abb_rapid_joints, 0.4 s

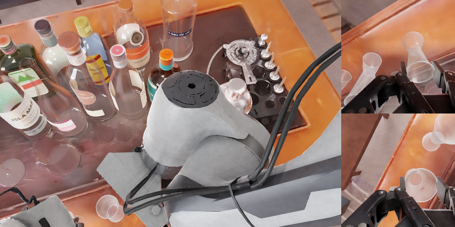R joints 23 15 33 -133 15 152 104, 279 6 105, -13 25 -96, 89 45 0, 46. L joints 9 -9 -64 -167 -24 178 -5, 281 192 82, 25 -13 -96, 48 88 1, 40. Camera 153 -3 761, 40 -12 -91, -29 -96 0
T_ROB_R: MoveAbsJ [23.3,14.6,32.8,-133.5,15.4,151.9,103.5], vmax, fine, tool0;
T_ROB_R: g_MoveTo 46.1;
T_ROB_L: MoveAbsJ [8.5,-9.1,-64.5,-167.5,-24.4,178.3,-5.2], vmax, fine, tool0;
T_ROB_L: g_MoveTo 40.2;

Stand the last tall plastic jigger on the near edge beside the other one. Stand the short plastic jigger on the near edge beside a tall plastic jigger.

T_ROB_R: MoveAbsJ [23.1,15.6,33.0,-133.1,15.5,152.6,102.6], vmax, fine, tool0;
T_ROB_R: g_MoveTo 70.3;
T_ROB_L: MoveAbsJ [10.0,-7.8,-65.9,-167.7,-22.5,180.7,-6.5], vmax, fine, tool0;
T_ROB_L: g_MoveTo 65.5;
